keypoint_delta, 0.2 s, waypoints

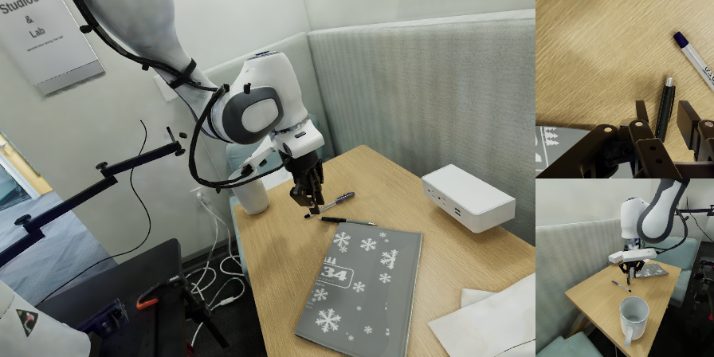R -40 407 532, -3 100 -2, 46 3 89, 30. Camera 472, -19 48 86, 93 37 0

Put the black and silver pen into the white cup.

R509511506506502511506498500
